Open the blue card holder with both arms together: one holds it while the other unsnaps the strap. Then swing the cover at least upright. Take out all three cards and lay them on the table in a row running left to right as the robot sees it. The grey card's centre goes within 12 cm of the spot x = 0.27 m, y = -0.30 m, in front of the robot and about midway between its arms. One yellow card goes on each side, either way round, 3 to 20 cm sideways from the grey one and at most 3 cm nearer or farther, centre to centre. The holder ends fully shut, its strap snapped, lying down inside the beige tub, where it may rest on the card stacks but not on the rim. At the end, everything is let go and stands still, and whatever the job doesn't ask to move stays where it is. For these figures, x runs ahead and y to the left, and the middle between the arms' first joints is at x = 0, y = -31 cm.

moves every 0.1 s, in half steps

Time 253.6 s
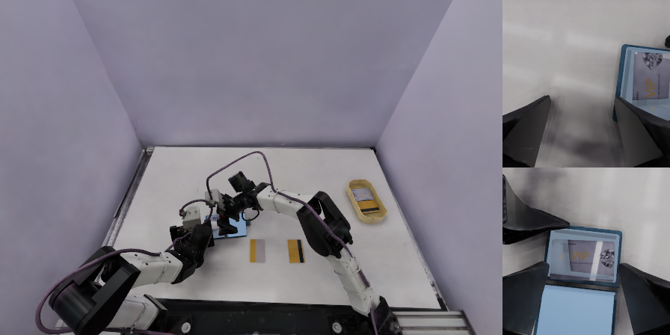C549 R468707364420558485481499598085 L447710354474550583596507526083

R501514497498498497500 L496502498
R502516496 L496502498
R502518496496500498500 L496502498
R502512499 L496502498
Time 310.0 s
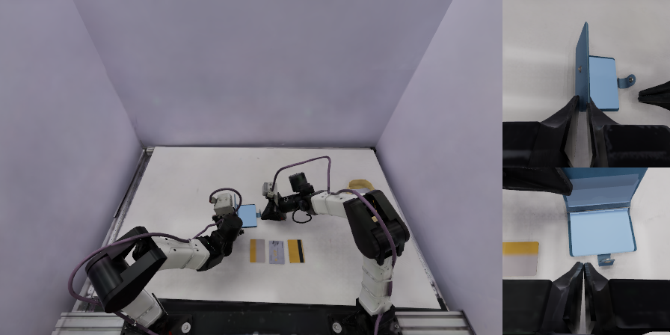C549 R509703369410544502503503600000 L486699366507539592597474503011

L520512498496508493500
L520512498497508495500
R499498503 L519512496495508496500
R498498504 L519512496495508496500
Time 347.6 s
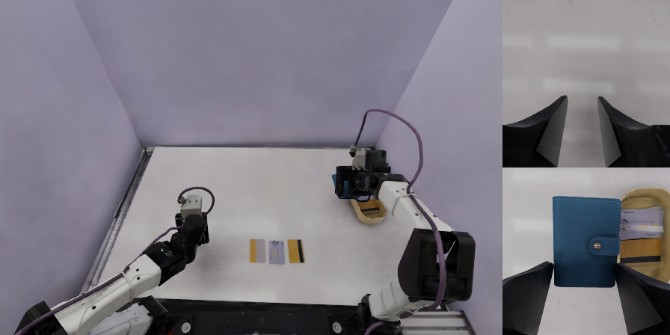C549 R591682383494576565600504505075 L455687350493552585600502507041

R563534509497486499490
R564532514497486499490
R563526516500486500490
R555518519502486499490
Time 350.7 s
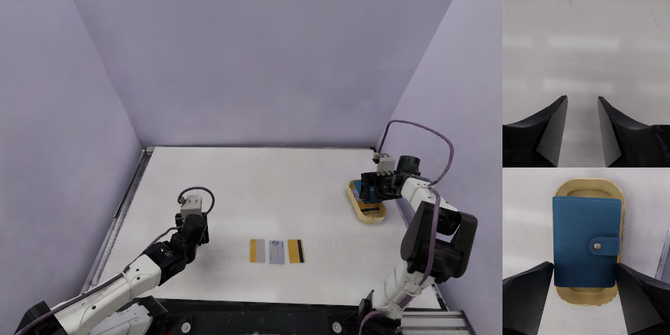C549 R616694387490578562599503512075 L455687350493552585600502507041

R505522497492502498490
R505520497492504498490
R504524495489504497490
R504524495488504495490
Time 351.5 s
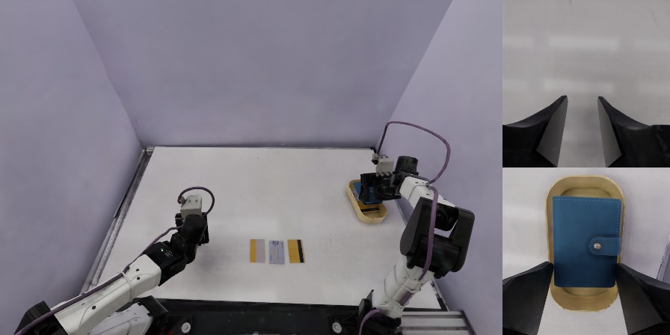C549 R617697388491579560599503512075 L455687350493552585600502507041

R502510487492504498490
R502510487492504498490
R500510488492504498490
R499508491493502500490
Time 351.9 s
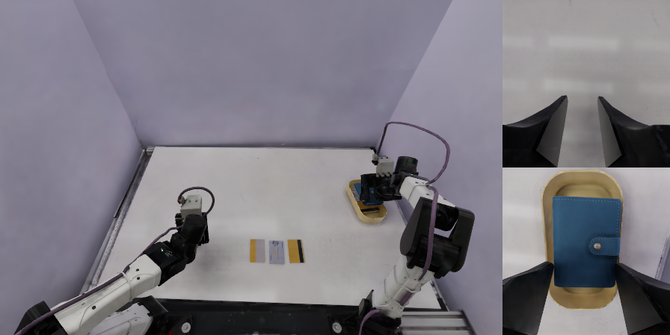C549 R618698387493581559599502510075 L455687350493552585600502507041

R497506495
R496504498
hold
R497498502
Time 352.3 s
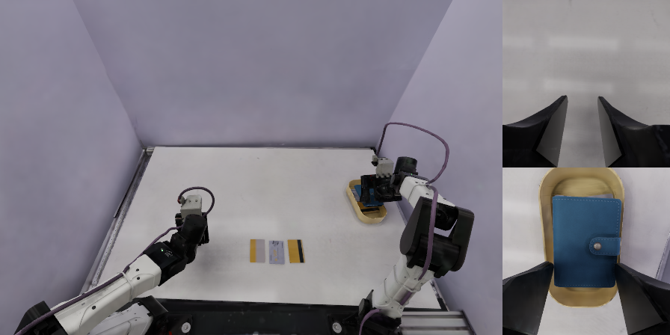C549 R618698386493582557599502510075 L455687350493552585600502507041

R497498502
R497498502
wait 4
R497502502498498501490
R495506503496494500490
R495512503492494498490
R494518501487496498490
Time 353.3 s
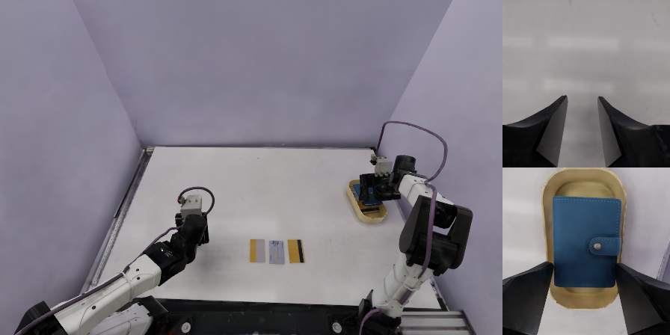C549 R617699387492583556599502511075 L455687350493552585600502507041

R495522496486496499490
R499522494486498496490
R502520492486498496490
R504518491488498495490
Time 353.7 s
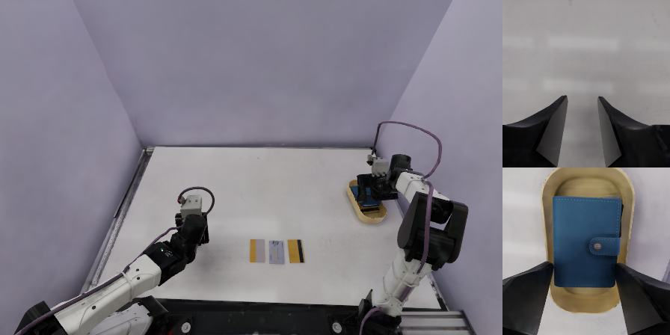C549 R616701387492586551599503512075 L455687350493552585600502507041

R503514494492498498490
R504510491494498497490
R502508492
R503506494
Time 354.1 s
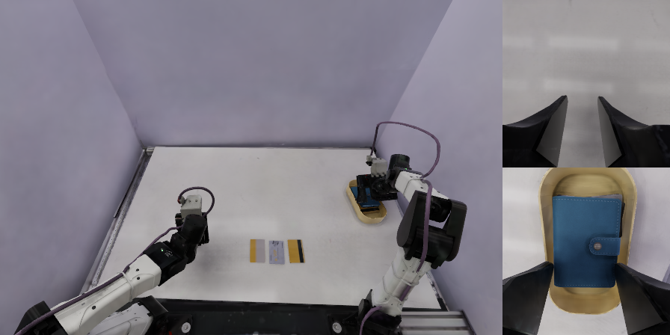C549 R616702387492587549599503511075 L455687350493552585600502507041

R503506494
R504506495
R502504496
R502504496
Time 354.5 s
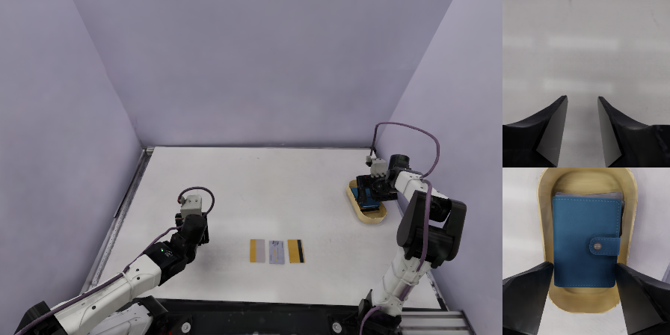C549 R616703387492587548599502512075 L455687350493552585600502507041

hold
hold
hold
hold
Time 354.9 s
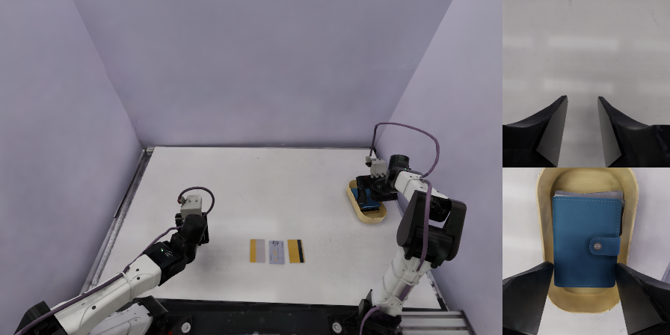C549 R617703386492587548599502513075 L455687350493552585600502507041

R500500500501502502514
R500500500501502502509
R500500500501502502508
hold
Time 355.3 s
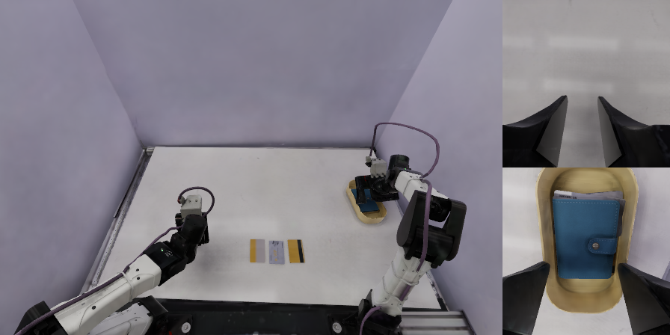C549 R617703386492587548599502513084 L455687350493552585600502507041

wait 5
R500496500
R500492500
R500482500
R500472500
R500442500
R499412498
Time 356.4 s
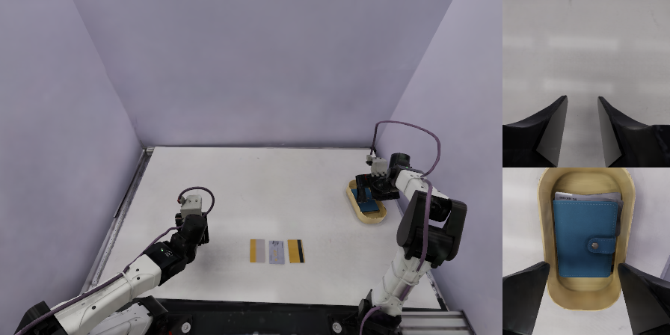C549 R617700387492587548599502512084 L455687350493552585600502507041

R498378497500500500505
R497354490500500500505
R493360481498500501507
R491376473
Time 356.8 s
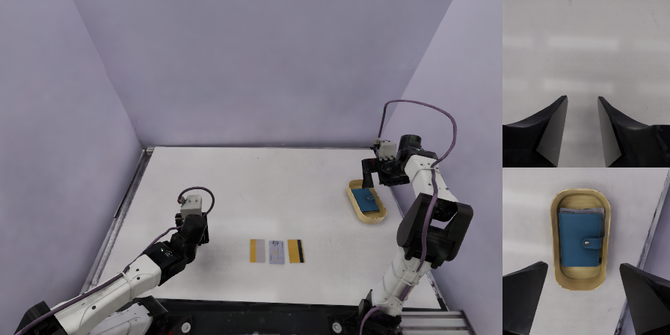C549 R618681391494586551599500512090 L455687350493552585600501507041

R487426466492500502500
R487464466490500503500
R488488468490500503500
R490490476495500503500
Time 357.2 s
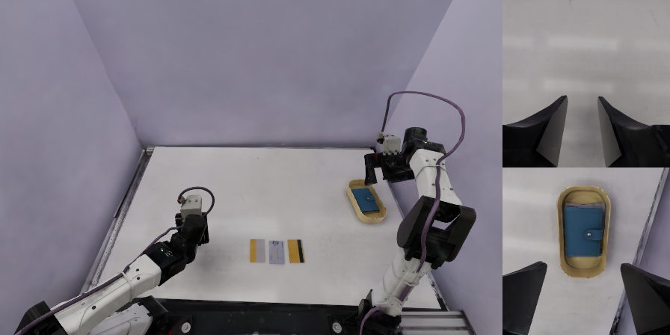C549 R618676389493587549599501512091 L455687350493552585600501507041

R494486482
R494486485
R495486487
R497486490
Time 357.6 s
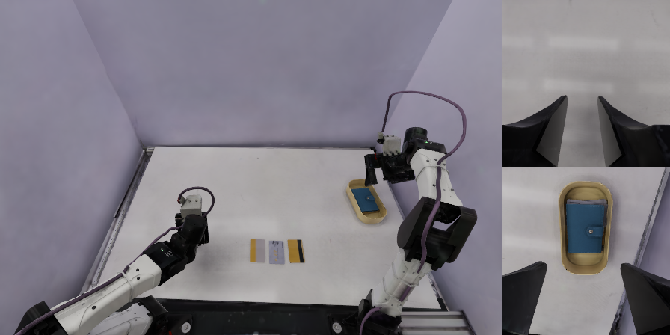C549 R617674387493587549599502512091 L455687350493552585600501507041

R497492495
hold
R499508498
R500508500
R500508500
R498508501
R498508501
R500508500
R500508500
R500508500
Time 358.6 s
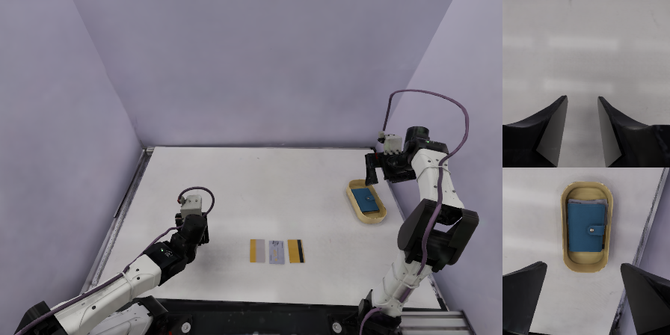C549 R617673387492587549599502512091 L455687350493552585600501507041

R500506500
R501504502
R501504502
R501504502
R501504502
R501504502
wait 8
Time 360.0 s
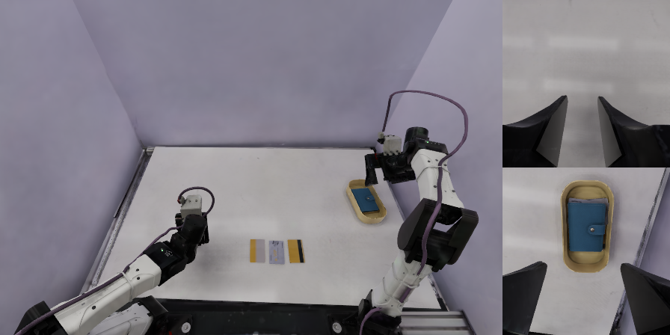C549 R617674386492587549599502512091 L455687350493552585600501507041

hold
hold
hold
hold
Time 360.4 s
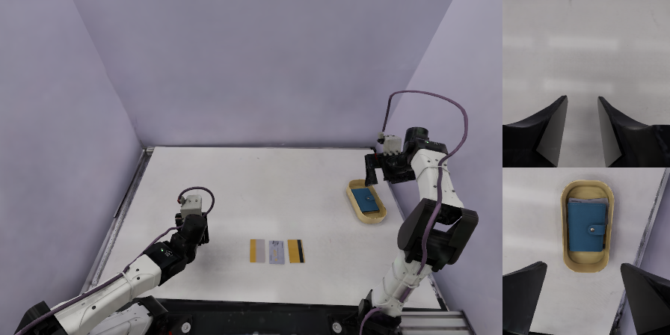C549 R617674386492587548599502512091 L455687350493552585600501507041

hold
hold
hold
hold
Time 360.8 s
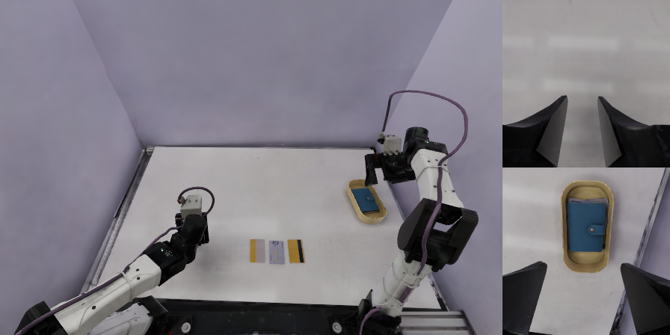C549 R617674386492587549599502512091 L455687350493552585600501507041

done
